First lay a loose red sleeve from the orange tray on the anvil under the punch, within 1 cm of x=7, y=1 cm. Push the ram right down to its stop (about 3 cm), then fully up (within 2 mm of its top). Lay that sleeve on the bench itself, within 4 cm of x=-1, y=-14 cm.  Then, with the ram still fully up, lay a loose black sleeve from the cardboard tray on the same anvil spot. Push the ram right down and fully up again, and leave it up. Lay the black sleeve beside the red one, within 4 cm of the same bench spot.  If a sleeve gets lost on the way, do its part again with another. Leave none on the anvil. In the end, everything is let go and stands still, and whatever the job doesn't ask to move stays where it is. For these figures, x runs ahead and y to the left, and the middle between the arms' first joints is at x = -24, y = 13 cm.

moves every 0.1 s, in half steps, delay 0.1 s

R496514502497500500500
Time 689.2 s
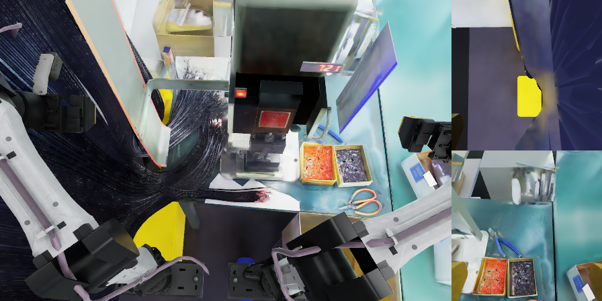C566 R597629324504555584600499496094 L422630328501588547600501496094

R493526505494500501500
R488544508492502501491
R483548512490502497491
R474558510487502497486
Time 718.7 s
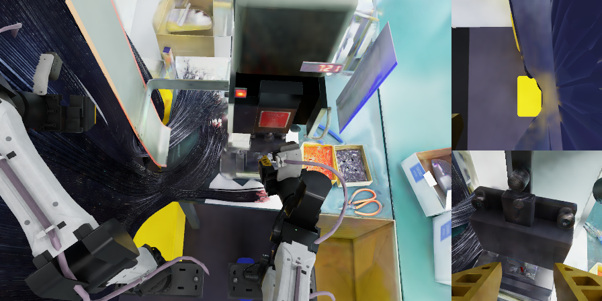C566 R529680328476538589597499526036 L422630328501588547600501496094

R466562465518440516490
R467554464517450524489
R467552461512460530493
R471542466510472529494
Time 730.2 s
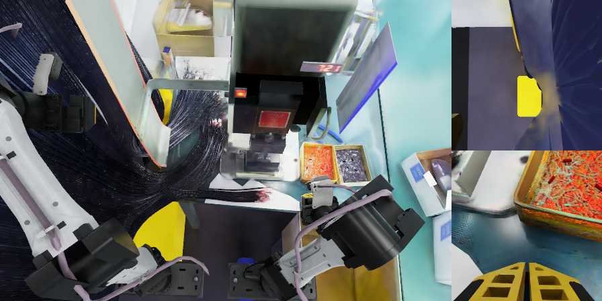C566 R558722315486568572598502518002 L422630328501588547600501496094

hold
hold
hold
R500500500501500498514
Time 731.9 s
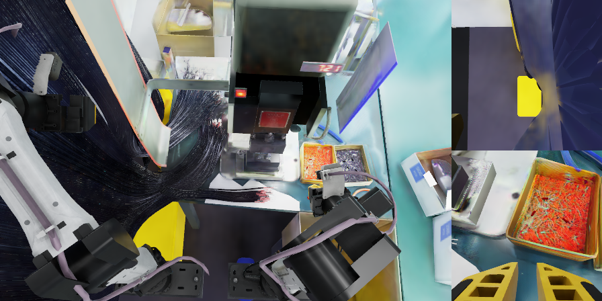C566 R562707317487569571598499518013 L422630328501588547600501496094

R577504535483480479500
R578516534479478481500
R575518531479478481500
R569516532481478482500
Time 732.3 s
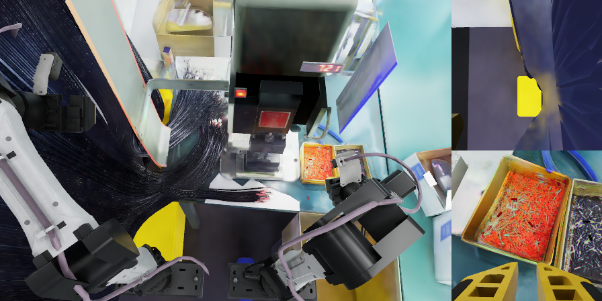C566 R575707323486577563597497526013 L422630328501588547600501496094

R562514529484480485500
R554514525484482488500
R545514520487486490500
R533512519489488491500
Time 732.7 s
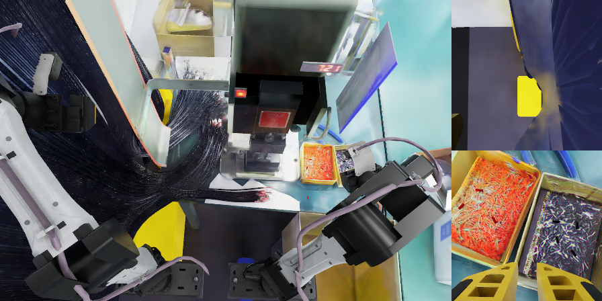C566 R585709328485583554594496533013 L422630328501588547600501496094

R526510516492488494500
R520508513492490497500
R517508511492490497500
R514508511495492496500
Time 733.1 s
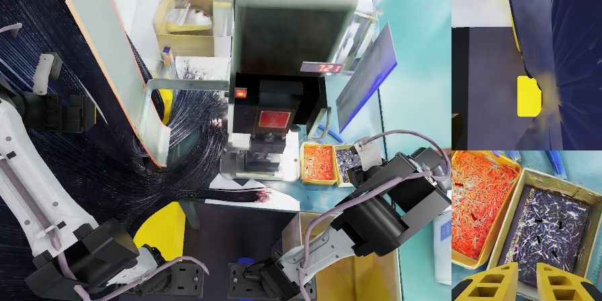C566 R590710330484585549593496536013 L422630328501588547600501496094

R511508512495492496500
R508508512494492501500
R508506512495492503500
R505506509497494500500
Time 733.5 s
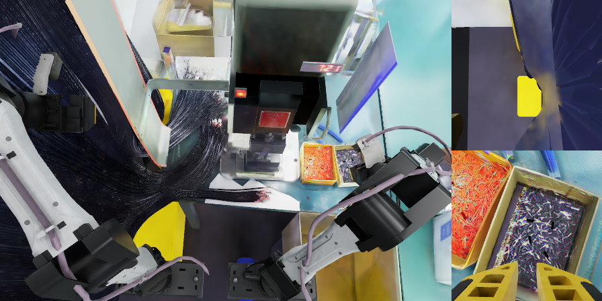C566 R592710331483587547593498537013 L422630328501588547600501496094

R502504507498494499500
R498504503
R496504505
R496506505
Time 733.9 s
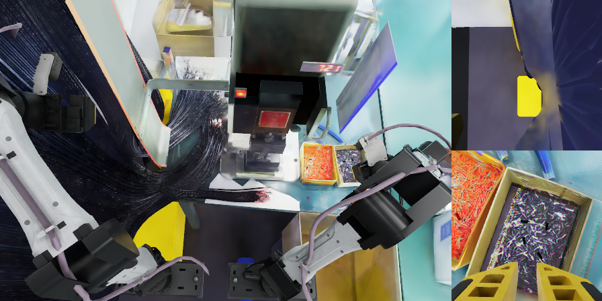C566 R593710332483587546593498538013 L422630328501588547600501496094

R495506503
R496506502
hold
hold
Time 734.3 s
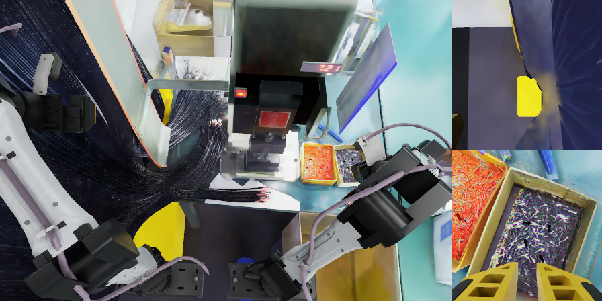C566 R593711332482587546592498540013 L422630328501588547600501496094

hold
hold
R499504502
R496508505
R491522508499500502500
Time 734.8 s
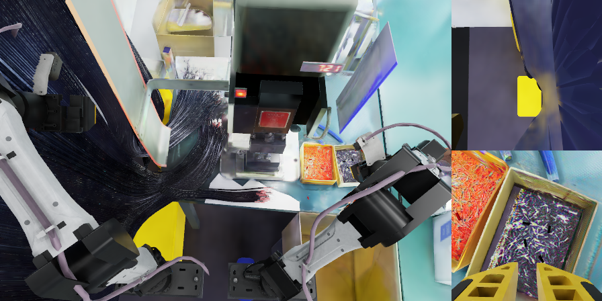C566 R592711333482587545591498540013 L422630328501588547600501496094

R486532514498500503500
R485542516496500505500
R485544516496500505500
R491538511
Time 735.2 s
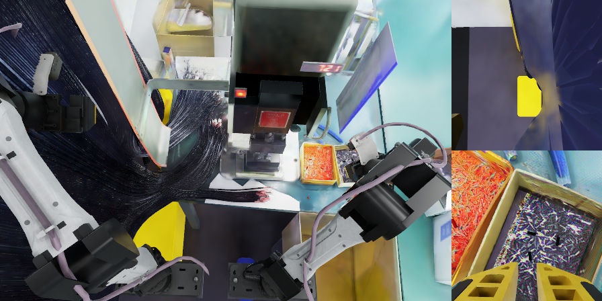C566 R590716335480588544590499543013 L422630328501588547600501496094

R498530509
R502520504
R500516500
R500510500
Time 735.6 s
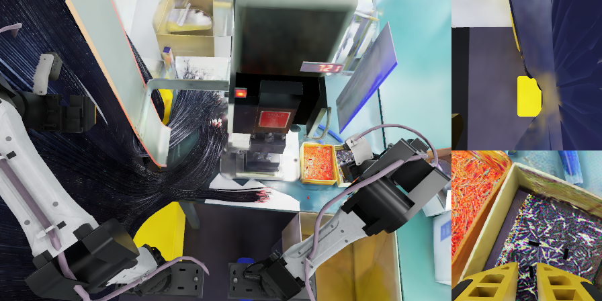C566 R589721336479588543590500544013 L422630328501588547600501496094

R500506500
R498506499
R498506499
R498506499
R497506498
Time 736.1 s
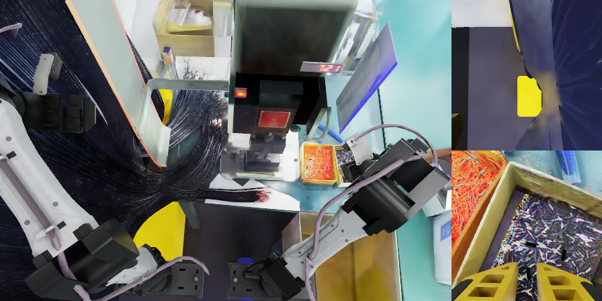C566 R590721337480588544590499543013 L422630328501588547600501496094

R495506496498502503487
R495506496498500503487
R495506496
R495506496
